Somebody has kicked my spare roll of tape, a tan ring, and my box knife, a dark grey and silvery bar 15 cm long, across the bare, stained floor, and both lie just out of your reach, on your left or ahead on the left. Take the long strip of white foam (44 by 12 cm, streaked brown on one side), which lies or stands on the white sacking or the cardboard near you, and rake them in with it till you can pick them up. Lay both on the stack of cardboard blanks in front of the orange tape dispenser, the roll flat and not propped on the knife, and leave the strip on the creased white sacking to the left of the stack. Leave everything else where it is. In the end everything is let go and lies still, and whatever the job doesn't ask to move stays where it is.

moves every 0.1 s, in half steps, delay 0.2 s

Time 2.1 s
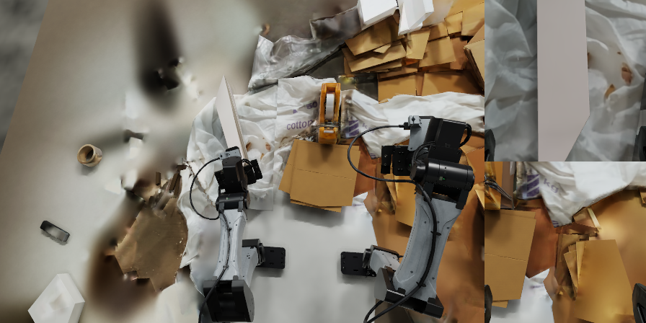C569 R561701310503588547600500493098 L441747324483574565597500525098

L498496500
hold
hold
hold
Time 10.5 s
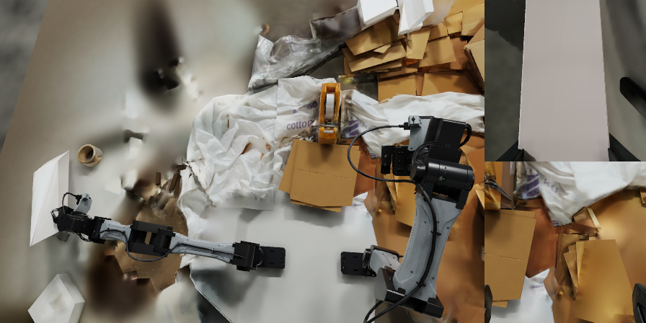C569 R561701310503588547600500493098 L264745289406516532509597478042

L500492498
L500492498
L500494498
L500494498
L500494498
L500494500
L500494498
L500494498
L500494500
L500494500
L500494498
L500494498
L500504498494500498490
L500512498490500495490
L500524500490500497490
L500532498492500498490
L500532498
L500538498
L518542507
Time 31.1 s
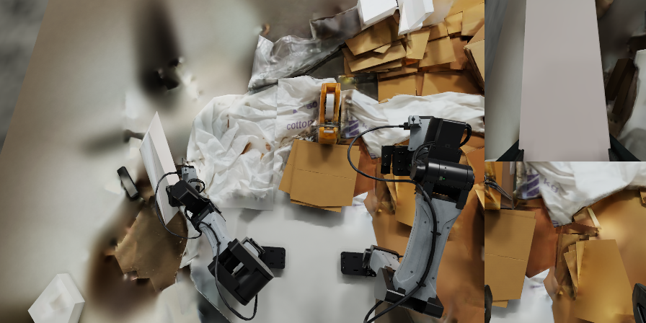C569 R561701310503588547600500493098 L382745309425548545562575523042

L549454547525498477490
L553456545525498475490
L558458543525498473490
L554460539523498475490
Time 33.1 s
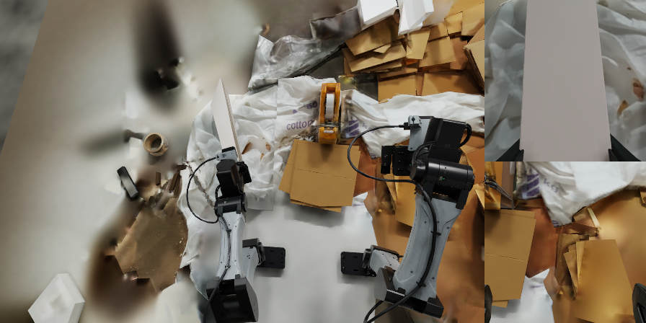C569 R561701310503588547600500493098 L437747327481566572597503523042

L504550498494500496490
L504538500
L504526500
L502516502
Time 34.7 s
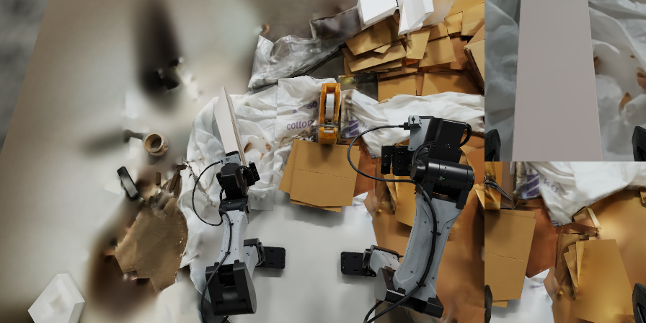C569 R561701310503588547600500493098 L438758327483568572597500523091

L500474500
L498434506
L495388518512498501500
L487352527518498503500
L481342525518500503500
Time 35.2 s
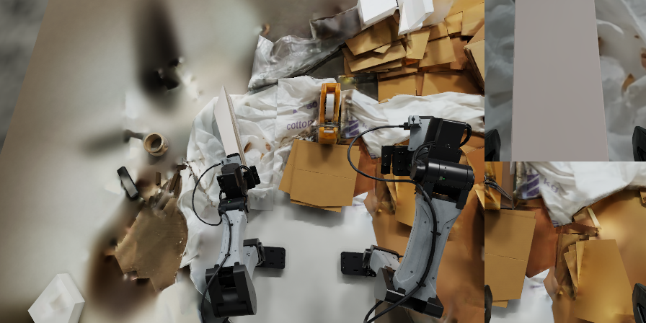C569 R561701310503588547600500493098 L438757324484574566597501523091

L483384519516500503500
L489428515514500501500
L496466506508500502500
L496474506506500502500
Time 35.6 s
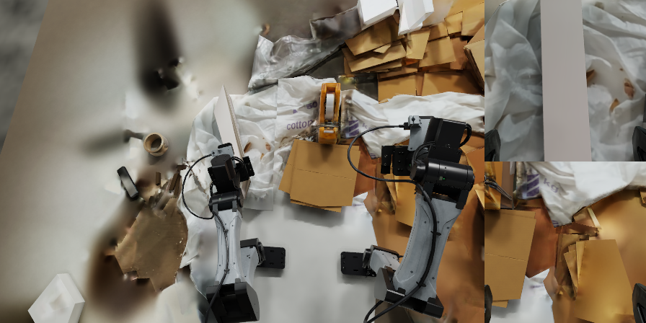C569 R561701310503588547600500493098 L437740327483570569597501523091

L494472508508500502500
L494470508508498502500
L494474506508498502500
L496482504
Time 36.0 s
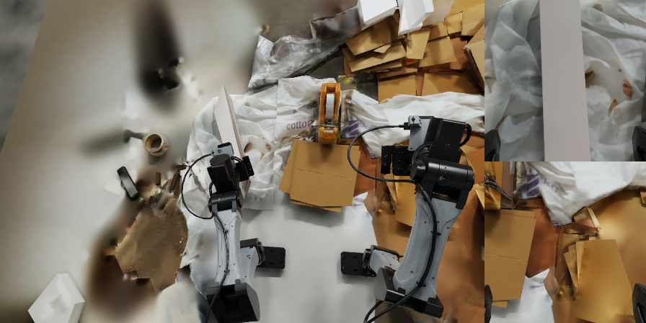C569 R561701310503588547600500493098 L437738327484570570597500522091

L498490500
L498494500
L498494502
hold
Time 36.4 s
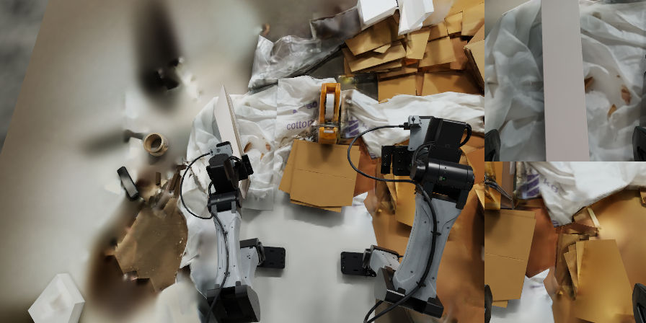C569 R561701310503588547600500493098 L436736327483568571597500522091

hold
hold
hold
L496500502
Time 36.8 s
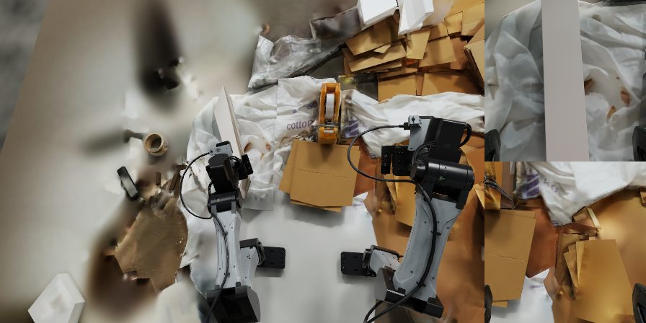C569 R561701310503588547600500493098 L436736327483568572597500522091

L485496511498498500500
L465492522496496500500
L446490537492494500500
L428496544488494501500
L409498551488496501500
L387504552486496499500
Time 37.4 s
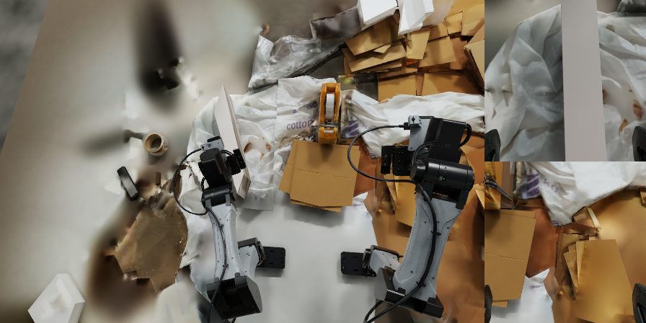C569 R561701310503588547600500493098 L429732332478568570596501528091

L365512551486496497500
L346522546486496497500
L328536533488496497500
L315550518488496495500
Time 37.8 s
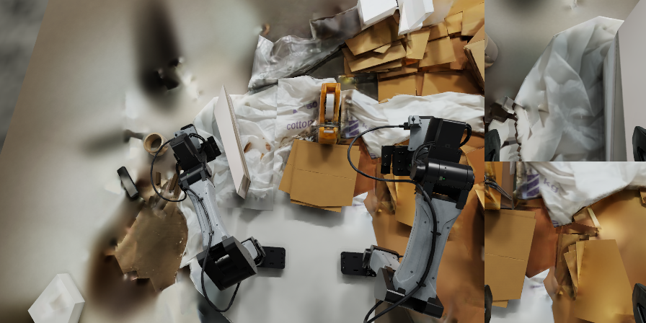C569 R561701310503588547600500493098 L405731340472572564593503538091

L306564496490496493500
L302576477492498492500
L307586456494498492500
L320594440496500492500
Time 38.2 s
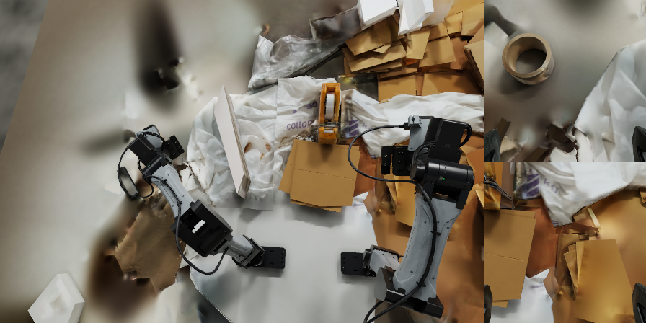C569 R561701310503588547600500493098 L370737342467575557588503547091

L340598429498500492500
L362598421500502492500
L386592422500502492500
L412584431502504492500
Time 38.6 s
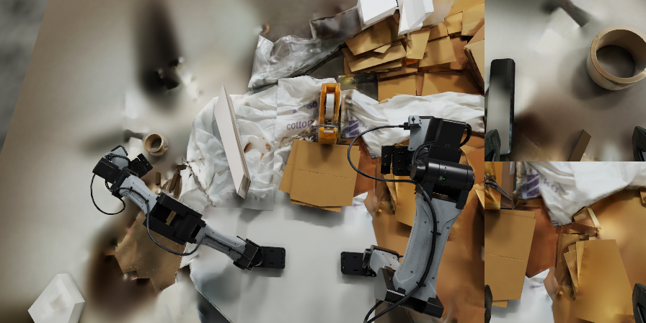C569 R561701310503588547600500493098 L336749329463577553584503554091

L441572449502506492500
L471556474502508494500
L496540494502508494500
L508530508502508494500
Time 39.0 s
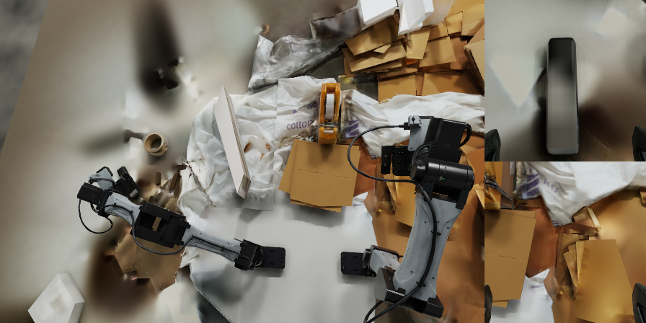C569 R561701310503588547600500493098 L319759316462577551582502558091

L511526511502508494500
L509526510502506494500
L509528510502506494500
L511530509502506494500
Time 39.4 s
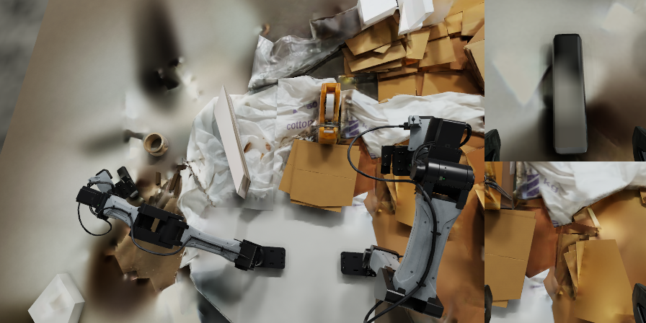C569 R561701310503588547600500493098 L318760315463577552582502557091

L508528508500504494500
L506520504
L504510504
L504502502
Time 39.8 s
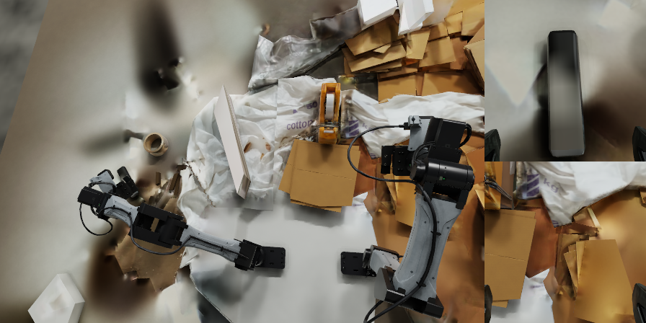C569 R561701310503588547600500493098 L318763316465577553583500555091

hold
hold
L491524513500498498490
L481548527500494498490
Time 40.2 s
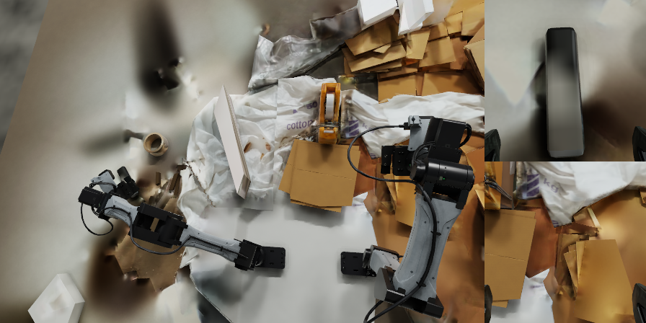C569 R561701310503588547600500493098 L319764316466578553583499555091

L474568535500494498491
L476576541500492498500
L476562539498494500500
L476546533498492502500
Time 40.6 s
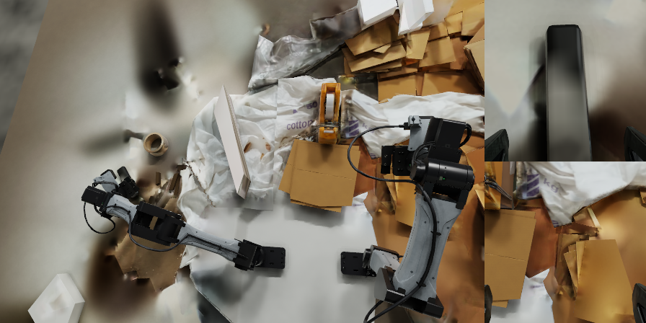C569 R561701310503588547600500493098 L316772319466578553583498555079

L475530525498492504500
L477522519500494502500
L483512513498494502500
L488504507498494502500
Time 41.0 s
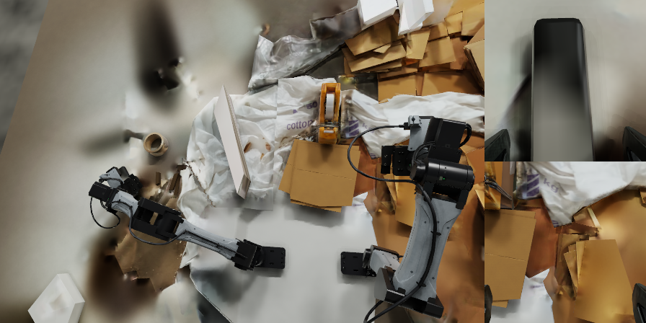C569 R561701310503588547600500493098 L313781324466578553583498556078

L494500504
L496500504
L496500504498496500460
L496500504498496500460
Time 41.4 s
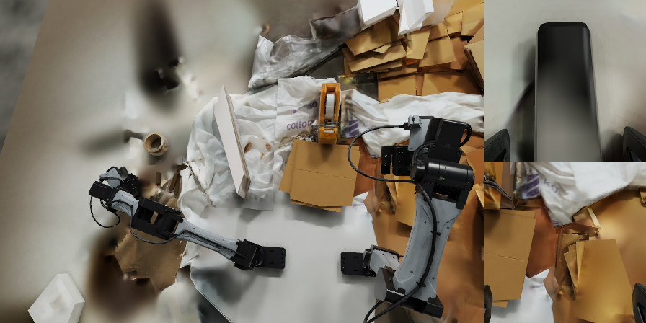C569 R561701310503588547600500493098 L312782325466578553583498556078

L496500504498496500460
L500504500498496500460
L500504500500498500461
L502504498500498500461
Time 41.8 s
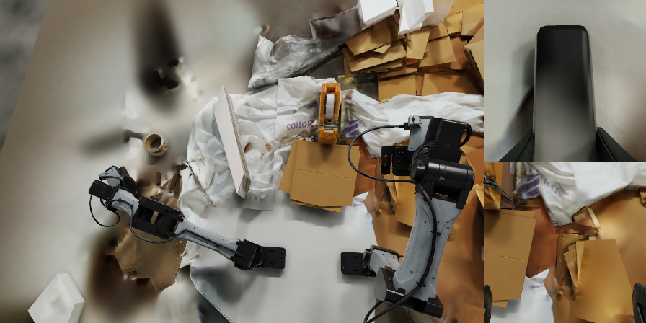C569 R561701310503588547600500493098 L312781325465578552582499557040

hold
L502492498
L504480498
L512448499
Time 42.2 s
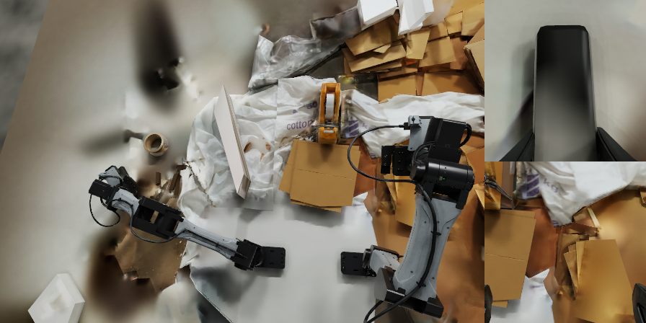C569 R561701310503588547600500493098 L311781325464578552581499558039

L518414499
L522376501
L520346505502502506490
L503354510507502514490
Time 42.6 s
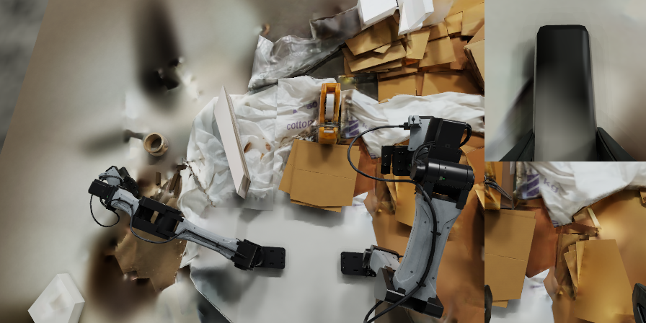C569 R561701310503588547600500493098 L314780324468581550581497559039

L495332510509502520490
L502326506509502518490
L502354504509502516490
L492378508511502519490
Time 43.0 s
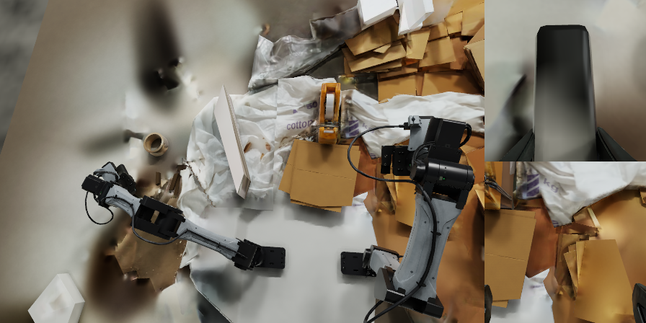C569 R561701310503588547600500493098 L318769324470582548581495558039

L494408506509500516490
L498428504507500512490
L498430504507502512490
L496430504507502512490
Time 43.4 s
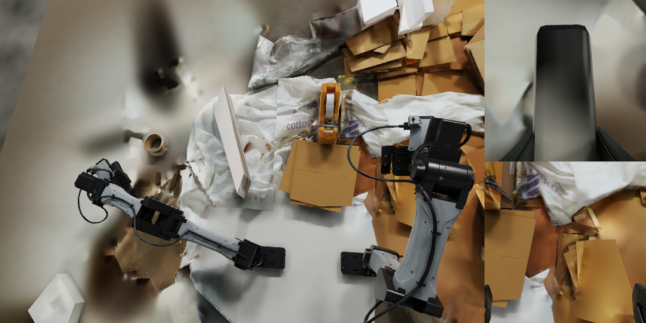C569 R561701310503588547600500493098 L318761324468581549581497558039

L498436504507502512490
L496448504505502510490
L498472502
L500496502
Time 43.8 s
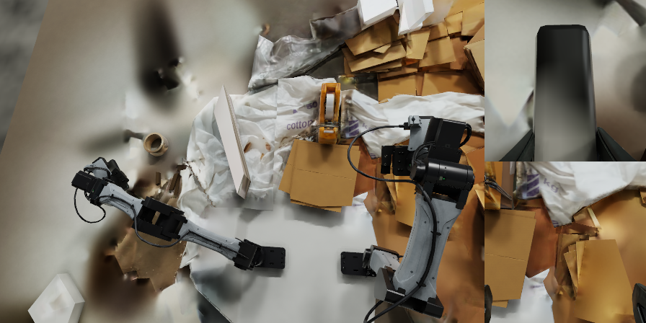C569 R561701310503588547600500493098 L317753325464578551581499558039

L504512502
L504512500
L504512500
L504512500
L504512500
L502512500
L502512500
L502510500
L502510500
L500510500
L502510500
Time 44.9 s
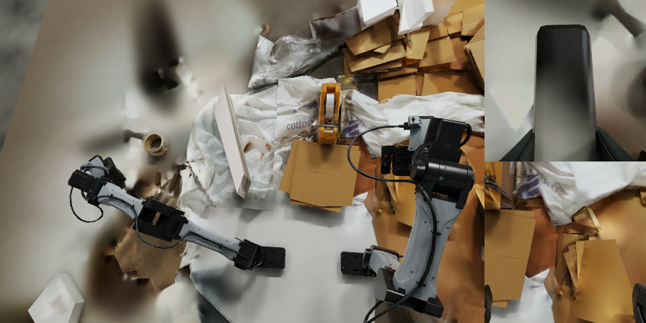C569 R561701310503588547600500493098 L317751325463577552582500558039

L500510500
L500510500
L500510500
L500510500
L504508506
L517506519500502496490
L536502542500504496490
L560496567498506494490
L585486588498508494490
L604464601498508496490
L624448605498506498490
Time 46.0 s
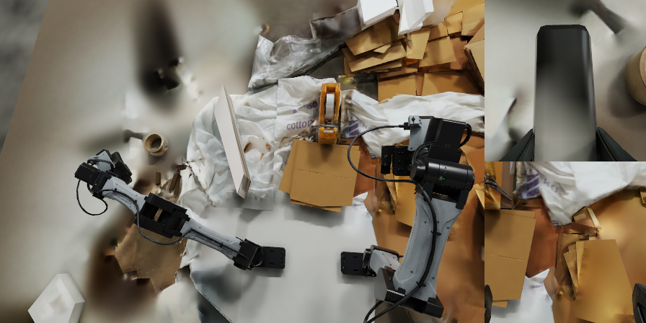C569 R561701310503588547600500493098 L324754333469579553585498553039

L642430609498506502490
L662422607498506504490
L682424602496506502490
L699432589496506502490
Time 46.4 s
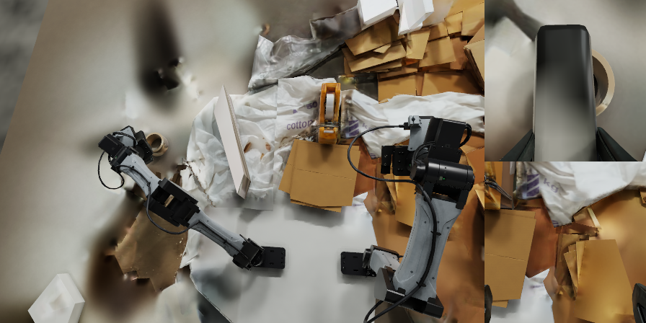C569 R561701310503588547600500493098 L348753354479582553590495543040

L712438573496506502490
L723440552496506502490
L730438532498506504490
L733440509498506506490
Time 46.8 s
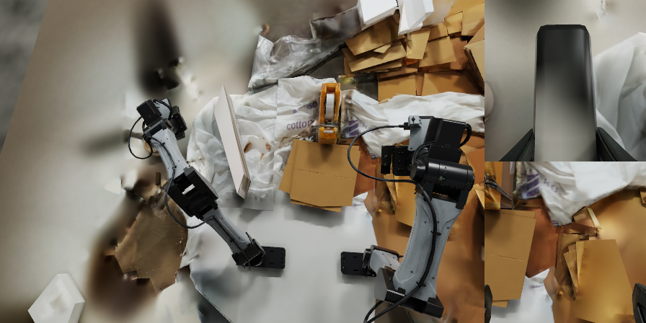C569 R561701310503588547600500493098 L386746372489585552595495530040

L730442488500506506490
L722444464502504508490
L711450443502504508490
L696452423504504508490
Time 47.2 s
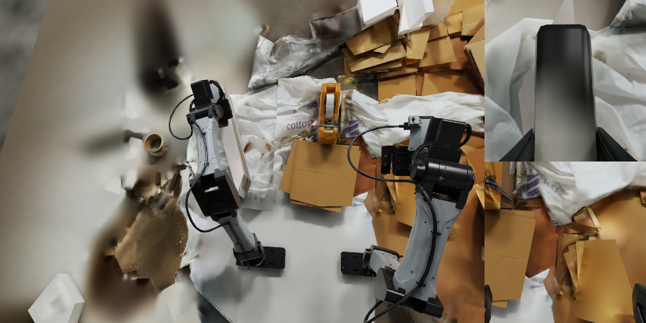C569 R561701310503588547600500493098 L432740376496587550599496515040

L677456408508504508490
L659458397508502508490
L638462388510502505490
L618464387512502505490
